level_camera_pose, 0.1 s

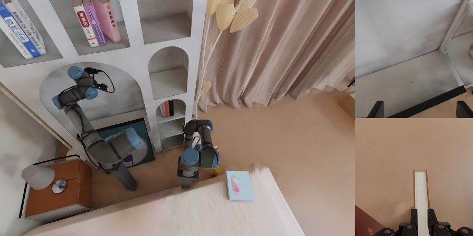R 383 1859 878, 58 74 33, 50 -1 -87, 15. L -560 926 903, 3 89 46, 100 0 -7, 88. Camera 2142, 0 82 57, 100 0 0
R596965470558574533550499413015 L360732476503589546600500493088

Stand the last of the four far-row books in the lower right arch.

R597968470558575533550500413044
